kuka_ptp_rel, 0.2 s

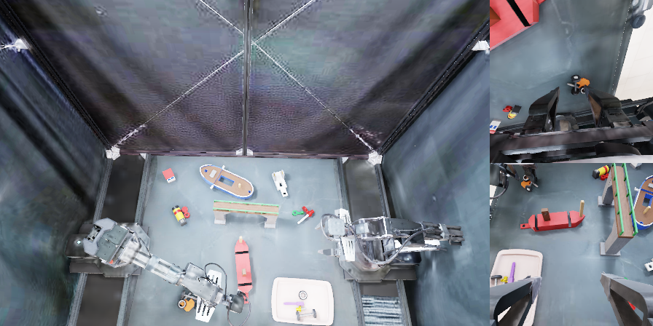R joints -2 -55 43 0 59 0, 1 -243 259, 1 66 -76, 100 -1 1, 65. L joints -23 16 8 -4 75 -10, -160 134 81, 1 17 -98, -97 22 3, 52. Camera -222 6 1251, 44 0 -90, 2 -100 1

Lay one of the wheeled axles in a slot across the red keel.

L: PTP_REL {A1 -0.56, A2 1.83, A3 -0.01, A4 -0.09, A5 -0.09, A6 -0.20}
L: GRIP(52.4)
